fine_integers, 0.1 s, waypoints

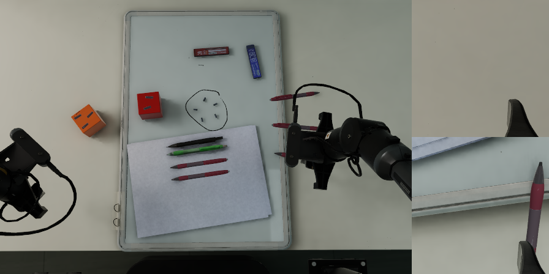R 274 -257 61, 3 15 -99, 98 -17 0, 26. L 223 324 124, -1 -1 -100, -69 -73 1, 40. Camera 164 -17 865, 19 -2 -98, -4 -100 1
27403,-25738,6098,-23267,-19525,-1891,2624,22273,32379,12385,29074,-11604,-50,4006

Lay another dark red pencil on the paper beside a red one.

27468,-25737,4147,-23189,-19705,-1788,2766,22250,32456,12330,29098,-11713,-88,3966
